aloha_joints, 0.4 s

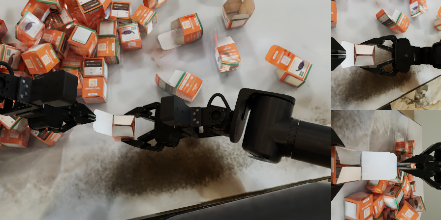R joints -25 -35 72 -96 -31 6 17, 353 87 58, 20 90 -39, 97 -22 -2, 47. L joints -33 61 -52 -113 13 23 -68, 372 160 144, -13 -57 -81, -97 23 -1, 0. Camera 164 41 828, 27 -6 -96, -20 -98 0
[-0.575, 1.066, -0.906, -1.974, 0.229, 0.401, -1.186, 0.00, -0.439, -0.607, 1.251, -1.673, -0.534, 0.097, 0.296, 0.44]

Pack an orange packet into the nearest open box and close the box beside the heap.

[-0.573, 1.060, -0.910, -1.971, 0.224, 0.401, -1.183, 0.00, -0.439, -0.607, 1.251, -1.673, -0.534, 0.097, 0.296, 0.03]
